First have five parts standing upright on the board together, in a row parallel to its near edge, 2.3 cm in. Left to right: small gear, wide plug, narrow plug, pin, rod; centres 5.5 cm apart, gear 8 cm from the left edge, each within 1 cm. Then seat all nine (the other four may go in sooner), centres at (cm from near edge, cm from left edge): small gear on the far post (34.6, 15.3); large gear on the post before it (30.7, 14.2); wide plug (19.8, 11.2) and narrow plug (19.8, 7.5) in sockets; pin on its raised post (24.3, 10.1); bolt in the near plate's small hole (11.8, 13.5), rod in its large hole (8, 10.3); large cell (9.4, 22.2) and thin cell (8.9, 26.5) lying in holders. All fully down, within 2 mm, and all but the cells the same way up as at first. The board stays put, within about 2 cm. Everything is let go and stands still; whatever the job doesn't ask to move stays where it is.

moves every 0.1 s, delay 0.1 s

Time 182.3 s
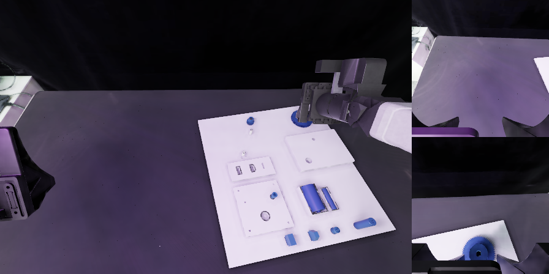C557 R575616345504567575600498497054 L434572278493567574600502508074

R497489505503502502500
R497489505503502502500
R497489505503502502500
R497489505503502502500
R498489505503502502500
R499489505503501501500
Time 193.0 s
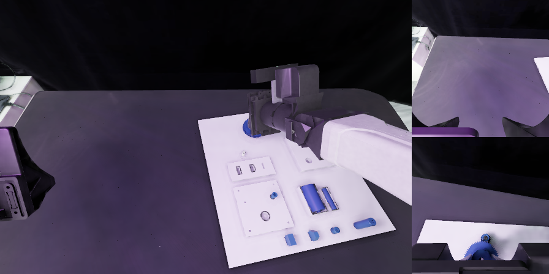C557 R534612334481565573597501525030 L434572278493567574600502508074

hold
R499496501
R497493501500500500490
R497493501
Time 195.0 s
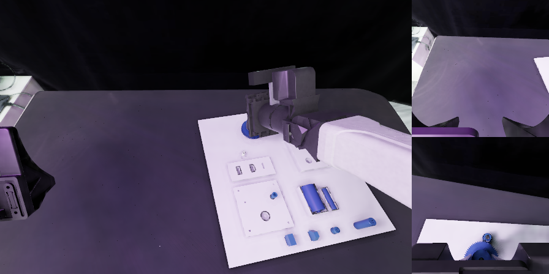C557 R533614334481566573597501525030 L434572278493567574600502508074

R500506501
R500506501
R500507501
R500508500
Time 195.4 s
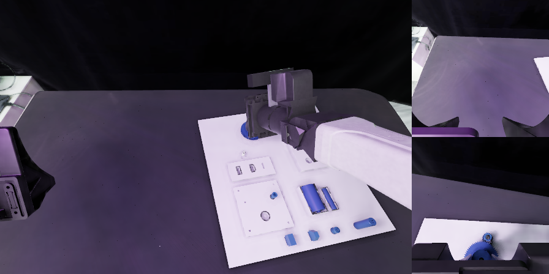C557 R533615334481566572597501525030 L434572278493567574600502508074

R500509500499499499490
R500510499498499499490
R500511499
R500511499
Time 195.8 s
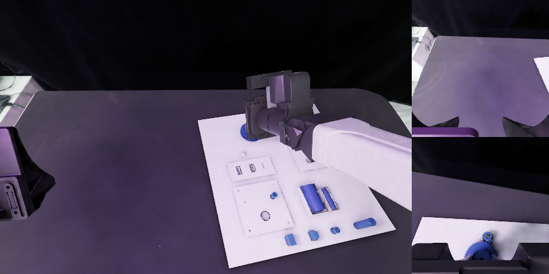C557 R533617334481567572597501525030 L434572278493567574600502508074

R500508499
R500506498
R500506498
R500506498
R500506498
R501506498
R501506498
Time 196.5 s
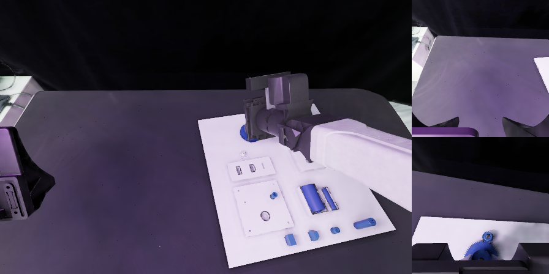C557 R533618335481567572597501525030 L434572278493567574600502508074

R501506498
R500506498
R501506498
R501506498
R500506498
R501506498
R500500498
R500495499500499500490
R500495499500499500518
R500495499500499500518
R500495499500499500517
R500496499
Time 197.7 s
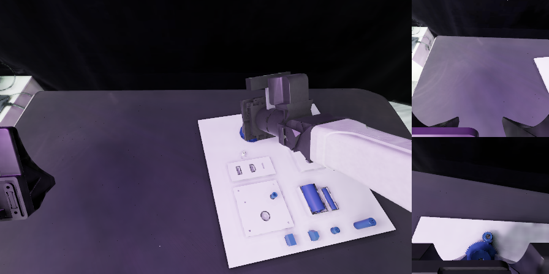C557 R533618335481567572597501525048 L434572278493567574600502508074

R500496499
R500496499
R500496499
R500496499
R500473501503500501500
R500451503505500501500
R508452496504502501500
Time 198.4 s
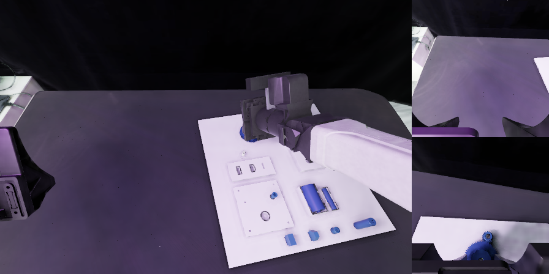C557 R533617334481568571597501525046 L434572278493567574600502508074

R516454493503503500500
R521458484506505501500
R525468474506506501500
R530481463504508501495
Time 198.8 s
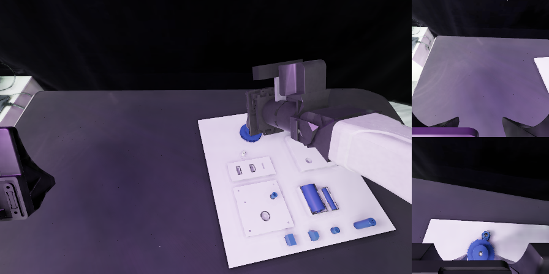C557 R536606328481566573597501524046 L434572278493567574600502508074

R530484465505508501495
R527483473506509501500
R527481475507509502496
R527480475508510502495
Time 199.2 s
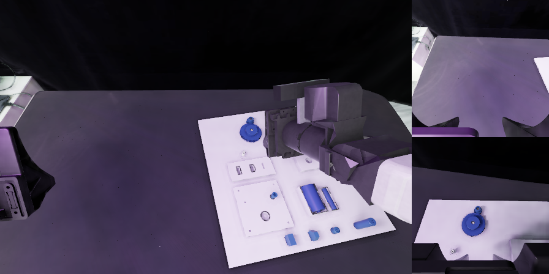C557 R543606314485567573598501519036 L434572278493567574600502508074

R527481474508509502500
R526485473506509501500
R525488472505509501500
R525492469503509501500
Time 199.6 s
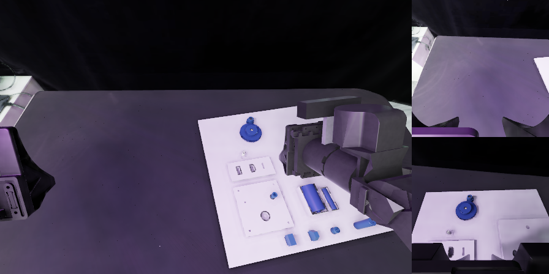C557 R550605303489566575599500514035 L434572278493567574600502508074

R521494477502508501500
R522494476502508501500
R524496470502509500500
R525499464501509500500
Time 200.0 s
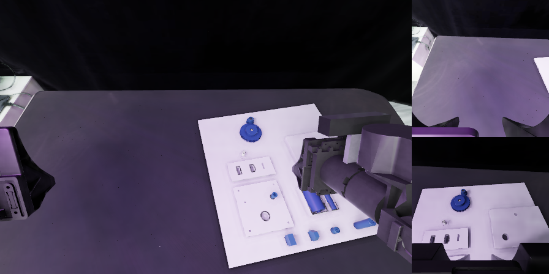C557 R555603295493564577600501509035 L434572278493567574600502508074

R525499461501508500500
R524501460500506500500
R522503461499505500500
R521507459498504500500
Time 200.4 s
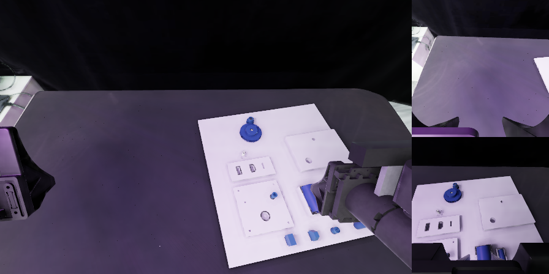C557 R562602283498561579600500502035 L434572278493567574600502508074

R521509458498504500500
R519511461498504500500
R515515466497503500500
R511518472497502500500
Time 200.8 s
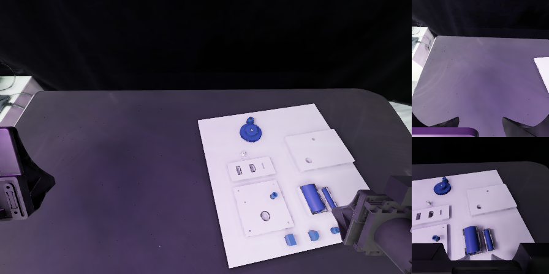C557 R569603273503559580600500496035 L434572278493567574600502508074

R508518478496501500500
R505519486496500501500
R502517494496499501500
R500517498497499501500
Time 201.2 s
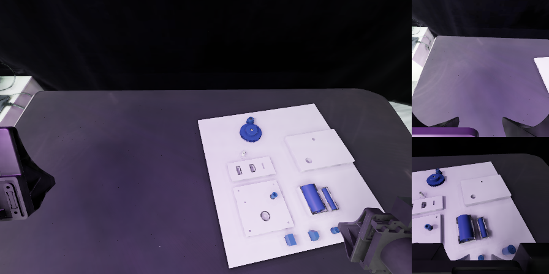C557 R571609268505562578600499494035 L434572278493567574600502508074

R500514501498499501500
R500510504
R503504506502501501500
R505500506503504501500
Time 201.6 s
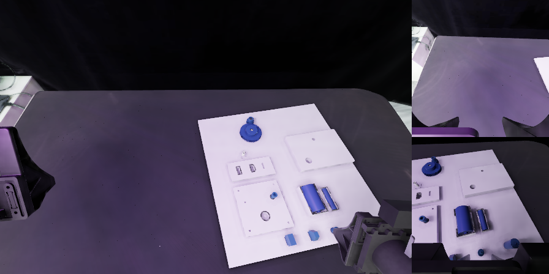C557 R571614266505566575600500494035 L434572278493567574600502508074

R502498506503502500500
R499498505503501500500
R499498504
R500499504
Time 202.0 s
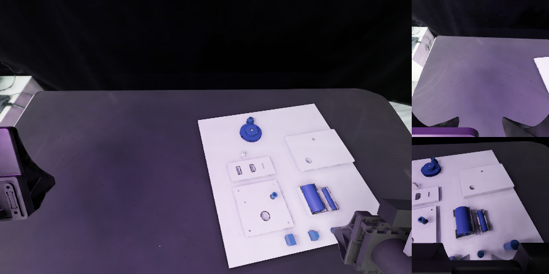C557 R571613267504565576600500495035 L434572278493567574600502508074

R500499504
R500499504
R500499504
R500499503
R501499503
R501499503
R501499503
R501499503
R501499503
R501499503
R501499503
R501499503
R501499502
hold
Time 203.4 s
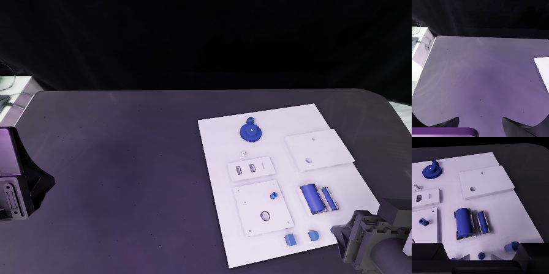C557 R571613268504564576600500494035 L434572278493567574600502508074

hold
hold
R504503500
R506506501500503500500
R505508501
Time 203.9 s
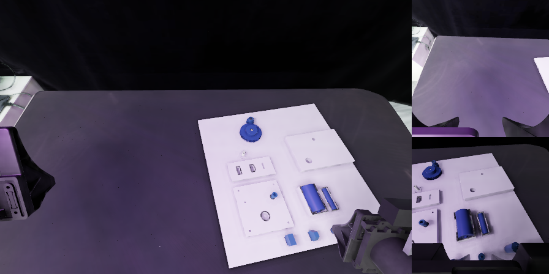C557 R571614268505564577600500494035 L434572278493567574600502508074

R505509502
R505507503
R505506504
R505505504
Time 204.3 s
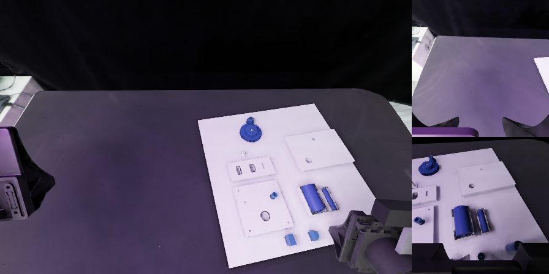C557 R571617268505565576600500493035 L434572278493567574600502508074

R505505504
R505506503
R505506502
R504504502
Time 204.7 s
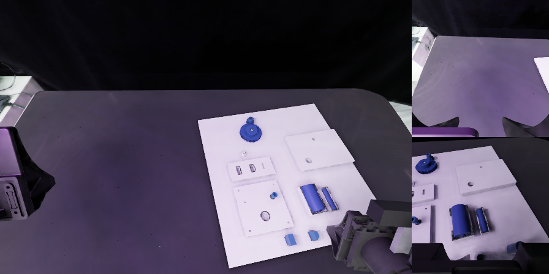C557 R571620268505565576600500493035 L434572278493567574600502508074

R504500502
R501498503501500500500
R498498502501499500500
R498499502
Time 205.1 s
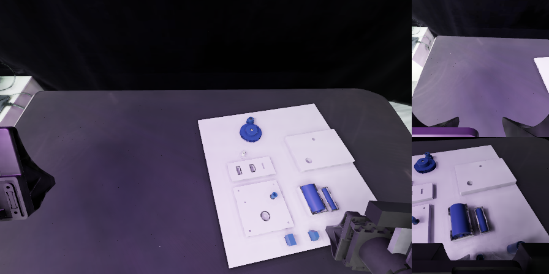C557 R571620269505565576600500493035 L434572278493567574600502508074

R499499501
hold
hold
hold
R499499501500499500465
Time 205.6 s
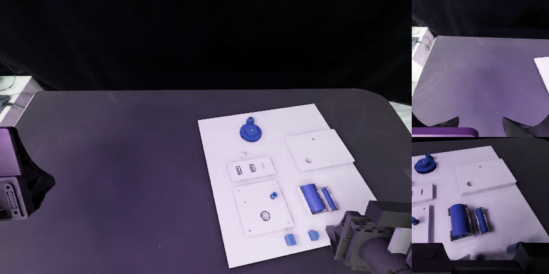C557 R571620269505564576600500493035 L434572278493567574600502508074

R499499501500499500465
R499500501500499500479
R499499501500499500492
R499499501500499500492
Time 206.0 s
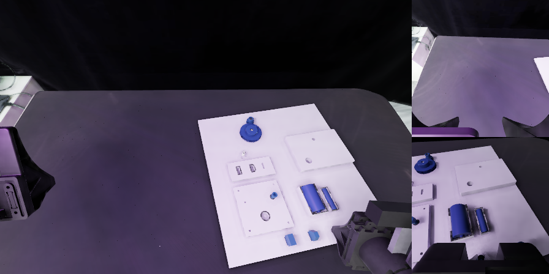C557 R571620269505564576600500493009 L434572278493567574600502508074

R499499501500499500492
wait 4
R500486503502499500492
R500473505504500499492
R498463507504499499492
R495456509503498499492
R485464515499496500492
R477476518494494500492
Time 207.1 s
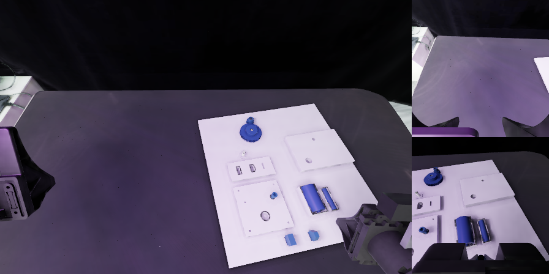C557 R569608273503559581600500496009 L434572278493567574600502508074

R481490512493496500492
R483492515495498500492
R484490518498499500492
R479483529501497500492
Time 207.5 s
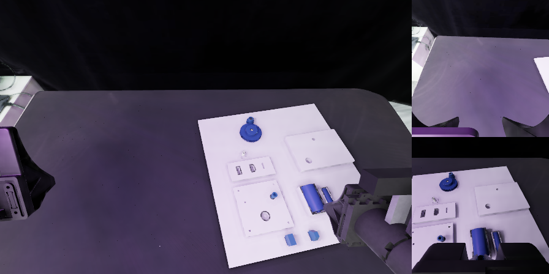C557 R562607279497564577600500504009 L434572278493567574600502508074

R483481526503498501492
R482483529504498501492
R478484533504497501492
R474484537504496501492
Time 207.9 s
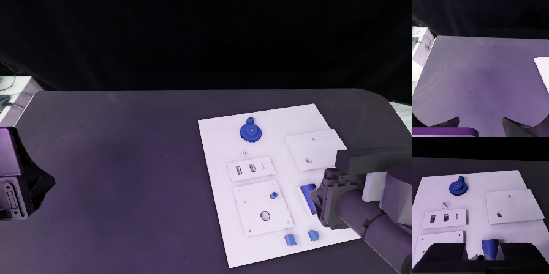C557 R555606286492565575599500510009 L434572278493567574600502508074

R471483539505494501492
R470483539506492501492
R468485539506490501492
R466487540505490501492
